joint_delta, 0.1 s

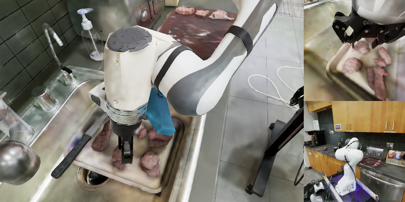R joints 41 74 23 -58 -30 139 23, 471 668 -76, 10 19 -98, 68 -73 -7, 69. Camera 252 797 422, 39 -49 -78, -83 -56 -7

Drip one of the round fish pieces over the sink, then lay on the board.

R513521491532492508504499
